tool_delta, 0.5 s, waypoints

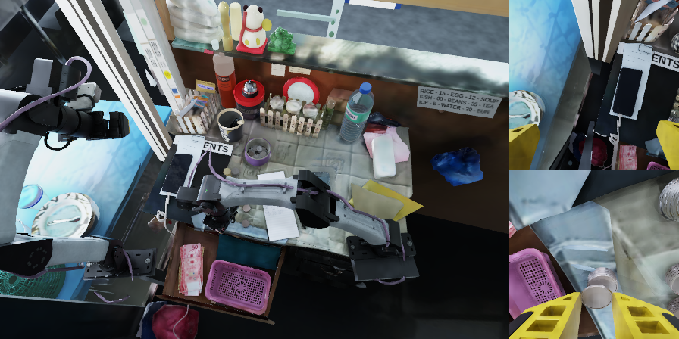R -114 841 262, 2 100 -1, 53 0 85, 24. L -398 542 413, -5 87 49, 100 0 9, 94. Camera 870, -2 88 48, 100 2 0

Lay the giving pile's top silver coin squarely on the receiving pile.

R501502504500500500497 L500500500
